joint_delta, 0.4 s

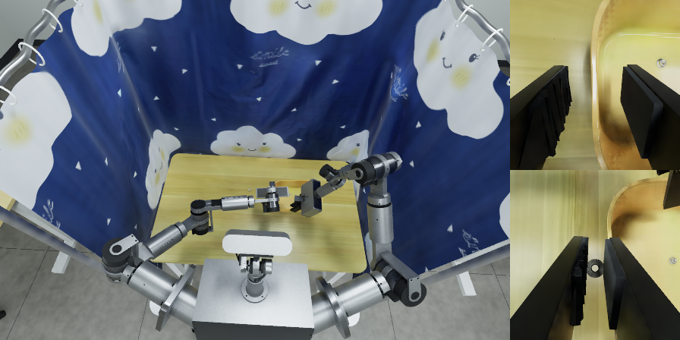R joints -111 -80 105 -110 49 -21 73, 390 -166 114, 2 47 -88, 100 -3 0, 12. L joints -5 108 -21 -41 -41 78 -88, 478 -71 69, 43 -9 -90, 6 -99 12, 37. Camera -168 6 1277, 54 1 -84, 5 -100 2

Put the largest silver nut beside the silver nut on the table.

R490447524539536513555495 L546363465212516633497499
